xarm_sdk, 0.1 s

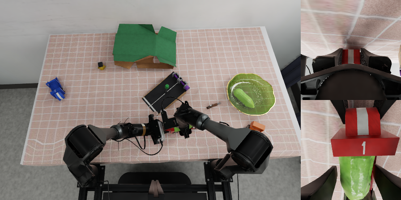R 198 -147 41, 1 -14 -99, 99 17 -1, 59. L 192 -63 25, 12 -81 -58, 99 15 0, 32. Camera -6 1 915, 37 0 -93, -4 -100 -2
right.set_servo_cartesian([197.9, -147.4, 41.3, -179.5, 8.1, 99.9])
right.set_gripper_position(504)
left.set_servo_cartesian([191.7, -63.5, 25.2, -179.8, 54.5, 98.8])
left.set_gripper_position(271)

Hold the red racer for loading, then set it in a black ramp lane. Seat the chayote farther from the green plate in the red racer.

right.set_servo_cartesian([203.2, -144.9, 40.2, -180.0, 8.5, 99.7])
right.set_gripper_position(525)
left.set_servo_cartesian([191.7, -63.4, 25.0, -179.8, 54.5, 98.8])
left.set_gripper_position(0)
